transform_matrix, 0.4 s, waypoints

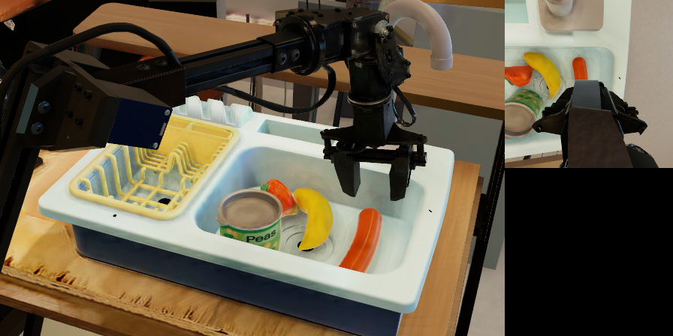R 374 -215 115, 2 -17 -99, 1 -99 17, 35. Camera -172 -312 513, 76 31 -58, 38 -92 0
matrix: 1.000 0.014 0.019 0.374 0.017 -0.986 -0.166 -0.215 0.016 0.166 -0.986 0.115; gripper: 0.035

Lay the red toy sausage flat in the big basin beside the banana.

matrix: 1.000 0.021 -0.002 0.369 0.020 -0.988 -0.153 -0.213 -0.005 0.153 -0.988 0.121
